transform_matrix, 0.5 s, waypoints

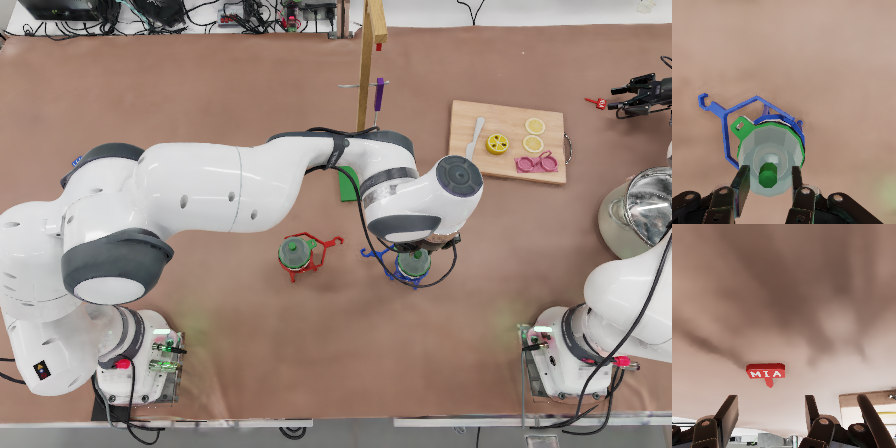R 686 -805 42, 31 72 -62, -92 40 1, 56. L 169 -158 187, 1 -2 -100, 8 -100 2, 35. Camera -92 24 1045, 36 1 -93, 0 -100 -1
right matrix: -0.258 -0.916 0.306 0.686 -0.566 0.400 0.721 -0.805 -0.783 0.012 -0.622 0.042; gripper: 0.056
left matrix: 0.997 0.077 0.006 0.169 0.077 -0.997 -0.019 -0.158 0.005 0.020 -1.000 0.187; gripper: 0.035

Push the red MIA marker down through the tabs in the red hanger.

right matrix: -0.254 -0.913 0.318 0.694 -0.562 0.407 0.720 -0.801 -0.787 0.003 -0.617 0.022
left matrix: 0.997 0.075 -0.007 0.166 0.075 -0.997 0.000 -0.154 -0.007 -0.001 -1.000 0.210
